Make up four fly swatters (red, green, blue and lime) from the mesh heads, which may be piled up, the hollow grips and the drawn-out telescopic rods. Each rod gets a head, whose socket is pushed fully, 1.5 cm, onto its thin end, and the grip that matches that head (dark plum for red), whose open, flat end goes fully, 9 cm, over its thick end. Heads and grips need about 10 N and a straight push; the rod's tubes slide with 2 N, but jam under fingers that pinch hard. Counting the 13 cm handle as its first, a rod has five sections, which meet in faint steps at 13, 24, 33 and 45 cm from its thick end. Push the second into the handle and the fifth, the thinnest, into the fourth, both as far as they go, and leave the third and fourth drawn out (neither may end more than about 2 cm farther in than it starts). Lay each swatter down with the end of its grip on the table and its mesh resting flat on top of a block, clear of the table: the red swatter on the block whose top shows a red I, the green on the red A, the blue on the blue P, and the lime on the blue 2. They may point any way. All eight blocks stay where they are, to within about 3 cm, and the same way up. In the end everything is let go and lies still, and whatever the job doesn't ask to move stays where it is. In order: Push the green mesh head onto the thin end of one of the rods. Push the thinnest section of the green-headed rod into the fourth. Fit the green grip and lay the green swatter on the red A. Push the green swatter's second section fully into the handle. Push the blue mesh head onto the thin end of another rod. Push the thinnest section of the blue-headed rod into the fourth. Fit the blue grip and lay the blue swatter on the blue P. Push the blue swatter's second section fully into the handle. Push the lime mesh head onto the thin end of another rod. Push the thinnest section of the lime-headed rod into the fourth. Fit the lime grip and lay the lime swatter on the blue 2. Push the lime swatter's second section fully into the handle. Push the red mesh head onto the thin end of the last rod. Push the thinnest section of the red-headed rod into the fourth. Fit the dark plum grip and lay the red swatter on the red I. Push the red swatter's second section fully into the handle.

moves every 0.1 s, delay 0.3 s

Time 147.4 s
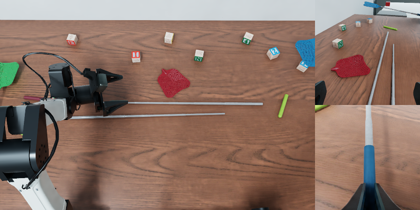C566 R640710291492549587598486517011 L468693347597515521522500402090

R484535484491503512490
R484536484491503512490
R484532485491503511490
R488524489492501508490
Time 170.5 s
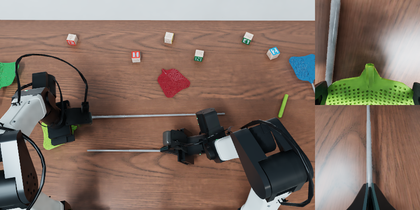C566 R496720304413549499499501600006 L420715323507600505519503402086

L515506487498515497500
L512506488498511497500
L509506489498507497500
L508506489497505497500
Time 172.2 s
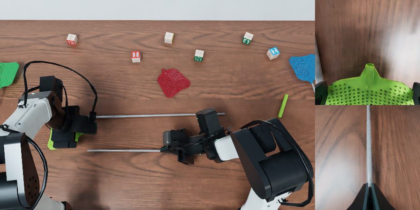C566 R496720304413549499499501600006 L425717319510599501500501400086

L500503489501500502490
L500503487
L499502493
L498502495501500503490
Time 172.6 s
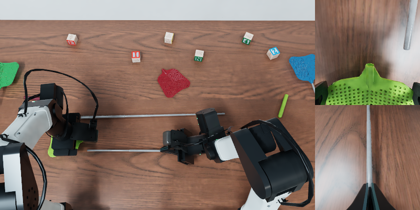C566 R496720304413549499499501600006 L426718312511599500500500400085

L498502495501500503490
L497502493501500503490
L496502494501499503490
L496502494501499504490
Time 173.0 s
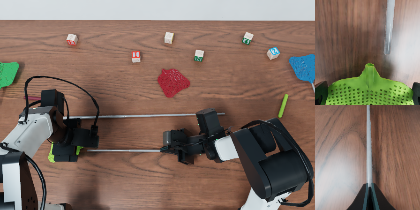C566 R496720304413549499499501600006 L427718308510599500499500400085

L496502495501499504490
L496502497500499503490
L495501500500499503490
L495501501500499503490
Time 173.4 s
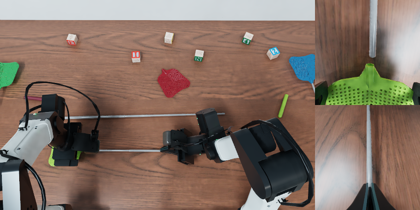C566 R496720304413549499499501600006 L427719306510600501498501400085

L495501502500499503490
L495501501500499503490
L495501501500499503490
L496501502
L497501502
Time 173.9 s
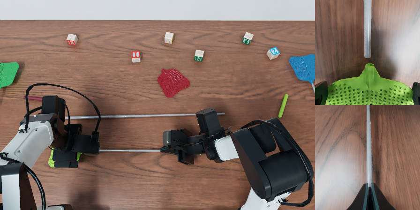C566 R496720304413549499499501600006 L427719305509600501498501400085

L499501501
hold
hold
hold
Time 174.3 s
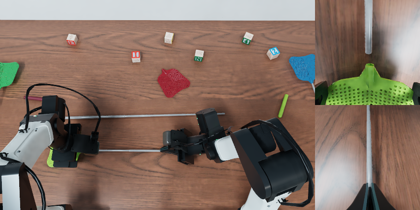C566 R496720304413549499499501600006 L426719306507600501498501400085

L502501501
L504501501499499500490
L506501501
L506500501
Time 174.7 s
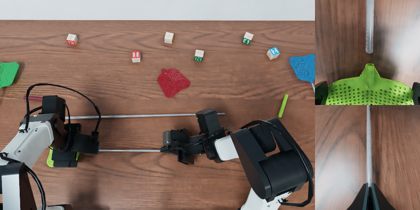C566 R496720304413549499499501600006 L426719306507600501498501400085

L504500502
L501500502
hold
hold
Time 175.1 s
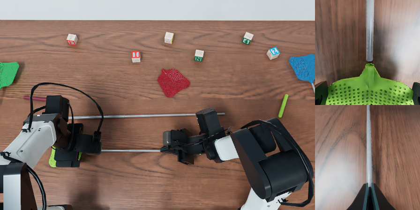C566 R496720304413549499499501600006 L428719306507600501499501400085

hold
L500499502
L500498503
L500498503
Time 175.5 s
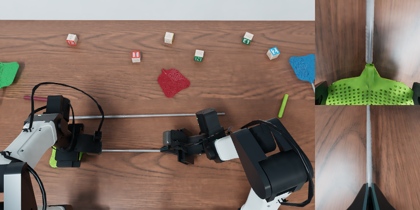C566 R496720304413549499499501600006 L428719305507600500499500400085

L500498503
L500498502
hold
hold
hold
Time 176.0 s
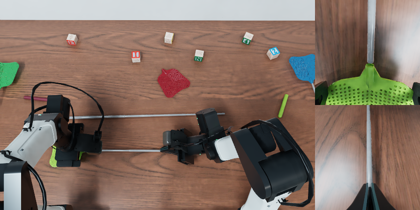C566 R496720304413549499499501600006 L428719306507600500499500400085

hold
hold
L500500499
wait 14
L500501498
L500501498
L500501498
L500501498
L500501498
L500501498
hold
hold
hold
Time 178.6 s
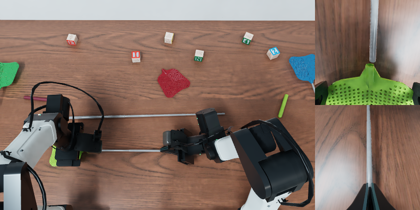C566 R496720304413549499499500600006 L428719306507600501499501400085

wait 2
L502500500500501500490
L505500500500503500490
L506500500500503500490
L507500500
L508501500500500500490
L511501500500498500490
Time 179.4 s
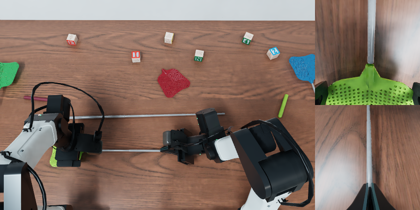C566 R496720304413549499499500600006 L429719306507600501498501400085

L523501499
L533501499500497498490
L544502499500497497490
L548502499500497496490
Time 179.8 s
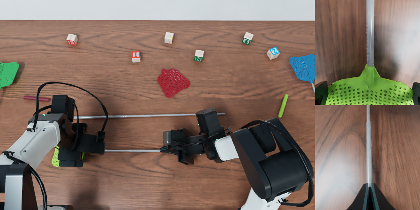C566 R496720304413549499499501600006 L431719306504600500497501400085

L541502499500496496490
L539502500499496496490
L537502501498496496490
L537502502498497495490
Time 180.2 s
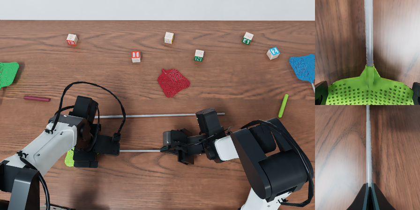C566 R496720304413549499499500600006 L443719305503600502496502400085

R500499502 L529500504499497495490
R500499502 L527500505499498495490
R500499502 L526499505499499494490
R500499502 L527499506499500493490
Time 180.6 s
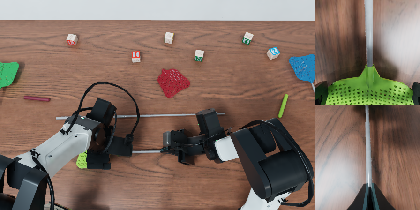C566 R496720304413550499499500600006 L451720304503600502499502400085

R499498502 L528498505499501492490
R499498502 L529498506500502491490
R499498502 L530497506500502491490
R499498502 L531497506499502490490
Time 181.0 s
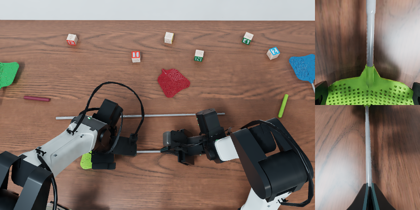C566 R496720304413550499499501600006 L453720304502600502501502400085

R499498502 L532497507499502490490
R499498502 L531496507499502490490
R499498501 L528496506499502490490
R499498501 L526496506500502490490
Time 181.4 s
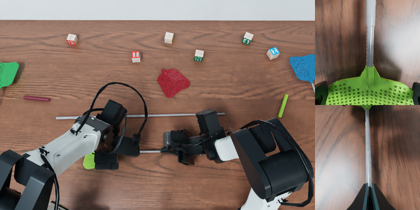C566 R496720304414550499499500600006 L455720304502600503501503400085

R499498501 L525496506500502490490
R499498501 L524496506499502491490
R499498501 L523496505499502491490
L521496504499502491490
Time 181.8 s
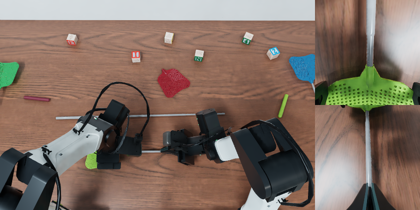C566 R496720304414550499500501600006 L457720305503600503500503400085

L515497502499501493490
L511498501499501495490
L510498501499501495490
R499499498 L509498500499501495490
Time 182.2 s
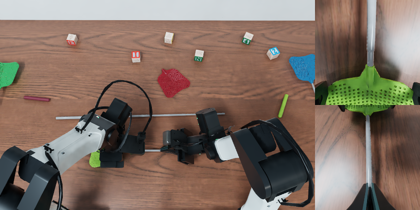C566 R496720305413550500500500600006 L460720306506600503500503400085

R499499498 L509498500499501496490
R499500498 L508498500499501496490
R499499498 L508498500500501496490
R498499497 L508498499500501496490
R498499498 L508498499500501496490
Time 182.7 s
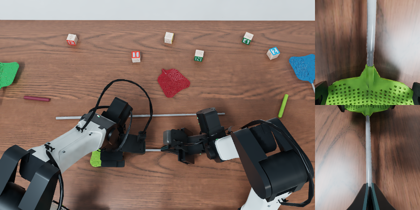C566 R496720305413550500500500600006 L460720306507600502500502400085

R498500498 L507498499500501496490
R498499498 L507498499500501496490
R498499498 L507498499500501496490
R498499498 L507498499500501496490
R498499498 L507498499500501496490
R498499498 L507498499500501496490
R498499498 L507498499500501496490
R498500498 L502498500500500498514
R498500498 L497497500500499500506
R498503498 L495492500
R500507497 L482489501501498505500
R501510497 L480486502502498500495
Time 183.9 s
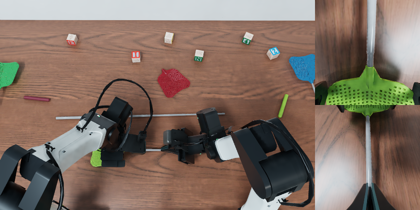C566 R496720305413550500500500600006 L464719306513599501499501400090

R502514495497500498500 L481484503503499493495
R503514494496500498514 L482485503503499487492
R503512494497500498514 L483489498501501485492
R504502497498500498510 L485493492500502484492
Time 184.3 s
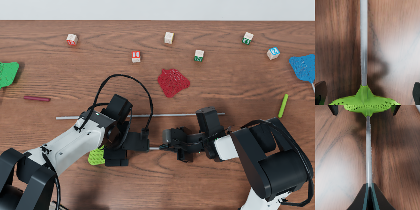C566 R495720306412548501499498600006 L466715307523597501500501400085

R506495499497501498500 L486496489499502484492
R511483507499501498510 L488497488499502485492
R515471518502501499509 L489498489499502486492
R516473521505501500500 L488502488499501490492
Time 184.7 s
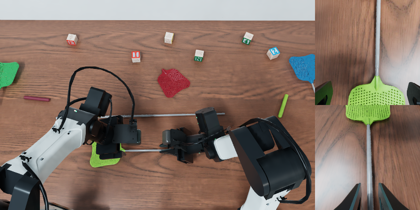C566 R496720304413549498499502600020 L466708309547588502500502400073

R523480521506507500500 L492503488499501488492
R532488516504514499500 L495503488498501486492
R539496512501519498500 L508507488498500489492
R542505506497522498500 L520513488497500494492
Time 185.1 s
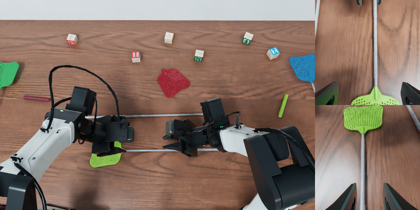C566 R499710310413549500502502600029 L468704309565576501498502400061

R534513501494519497500 L517518485493498499492
R533515500493519497500 L518522483490496502492
R533515501494520496500 L520525486490494503492
R535514502494520496500 L520527486489494505492
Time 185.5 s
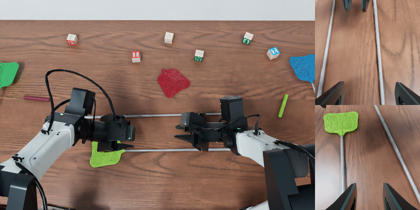C566 R510705315414546519520497598029 L478700309578562501493510401049

R536514502493521497500 L520529488488492505492
R537515502494522497500 L520530491489491506492
R535515501494521497500 L517530492489491506492
R535515500493521497500 L517531494489490507495
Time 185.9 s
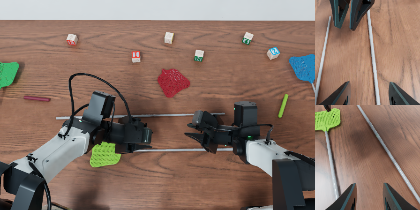C566 R518705317418546533537498593029 L492700308583555498490510401037

R537515501493522497500 L518532497491489507500
R535515501493521498500 L516532499492488508500
R536515501493522498500 L516533503492487508500
R537516501493523498500 L518532507493487508500
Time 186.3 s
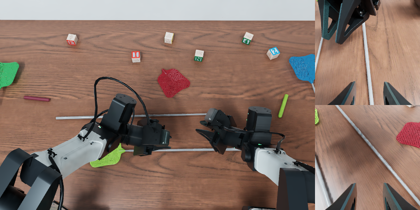C566 R527705320426547548554498584029 L506700305587548492487508401030

R535516500494522498500 L518530509495487508500
R539516501493524498500 L507524514497486508500
R545516501492527499500 L496519518500486509500
R550515503493530499500 L488518520501486510500
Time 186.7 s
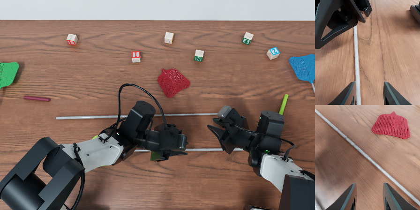C566 R537705322436547561568498573029 L517704301588545488486501401030

R551516503493531499500 L488518519502488509500
R550517501492532500500 L488518518502488509500
R551517500492533500500 L488518518502489509500
R553517500492533500500 L488516517503489509500
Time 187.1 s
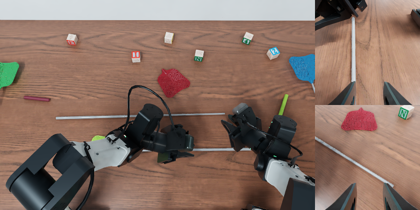C566 R549704326453547575584499554029 L519704301589545488488499401030

R554517500492533500500 L490514514503491507500
R554517500493534501500 L492510512503493505500
R555518500493534501500 L493509508502495504500
R556519500492535502500 L494507505501496503500
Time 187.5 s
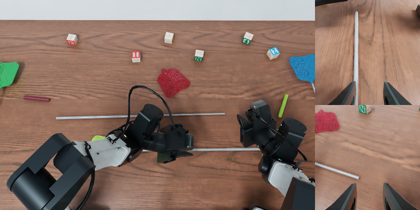C566 R562704329474547584596500529029 L518707303587548493493499400030

R558517500492535501500 L495505502500498502500
R545512500494527500500 L496504500
R544509500496525499500 L497503498
R542509499496524499500 L499502497
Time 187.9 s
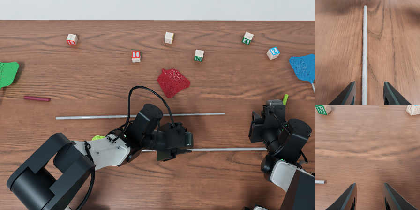C566 R575706331497550587600503502029 L517708305586551498497501400030

R543509499496524499500 L500501498
R534509497496520498500
R531509496496518498500
R529509495496517498500
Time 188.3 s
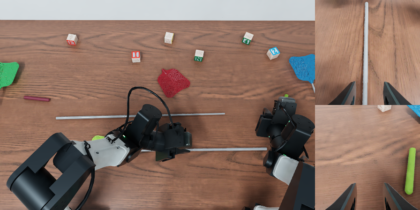C566 R583706334512551585599504484029 L516709305586552498498500400030

R528508496496516498500
R526509495496515499500
R525509495496514499500
R524510494496513499500
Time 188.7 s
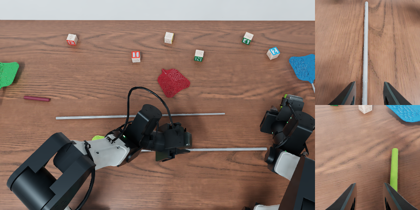C566 R589706335521551583596503473029 L516709305585552498498500400030

R524510493496513499500 L501498499
R523511492496513498500
R520511492496511498500
R517510492496509498500
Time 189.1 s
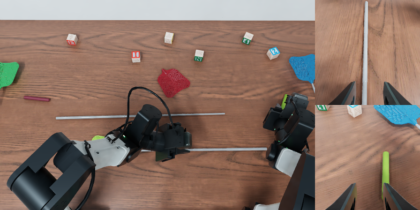C566 R592705336526551582594504467029 L516709305585552498498500400030

R515509493496508498500
R515508493496507498500
R514509492496507498500
R513510491496507499500
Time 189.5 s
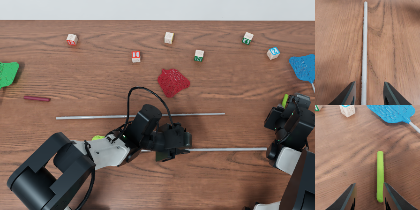C566 R593706336529551581593504464029 L516709305586552497497499400030

R511509492496506499500
R507506495498504499500
R504504496
R501502498
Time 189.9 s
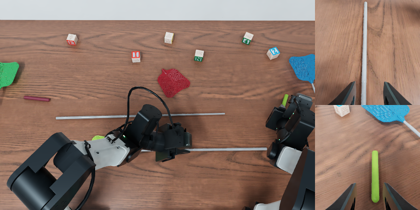C566 R596707335533552578592502460029 L516709305586552497497499400030

hold
hold
hold
hold
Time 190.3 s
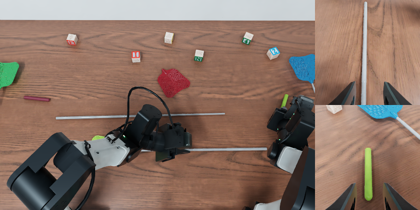C566 R597708334535553577591501458029 L516709305586552497497499400030

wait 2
R498501499
R498501499
R498501499
R501511507 L504512504501499500500
R503519514 L508523506501498500500
R502523514497499501500 L507528506
R504516517 L503530503497497503495
R506506521 L503523503498497502495
R505507520 L503520503498497502492
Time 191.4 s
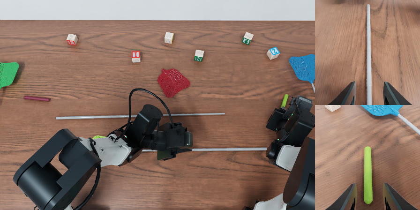C566 R598714335535555576591501458029 L518713306586550499497502400030

R503508517 L502518502498497502494
R501505515 L502514502499498501500
R501503514 L502513501
R501502512 L501513501498498502500
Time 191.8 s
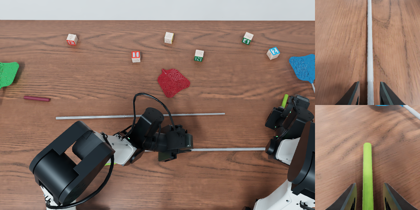C566 R600718339535555576591501458029 L518718307586551499498501400020

R501504512 L501513500498498502500
R501504511 L501513501
R501505511 L502513501
R501502510 L501511500
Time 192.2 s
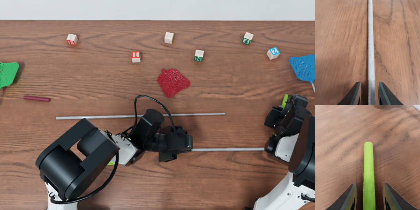C566 R600721340535555576591501458029 L519721307586551499498501400020

R500499509 L501508501
R500497509 L501506501
R500496509 L501506501
R500496509 L501506501
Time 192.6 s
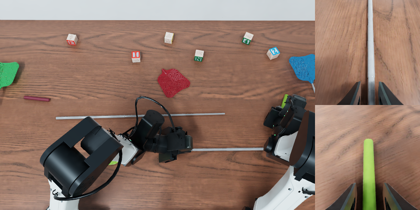C566 R600722341535555576591501458029 L519722307586551499498501400020

R500496509 L501506501
R500498507 L501505501
R500500503 L501503501
L501501501
hold
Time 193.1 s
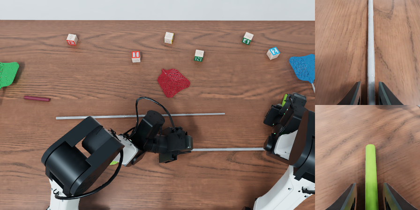C566 R600721343535554577591501458029 L519723307586552499499500400020

hold
hold
R501501500
R502502500
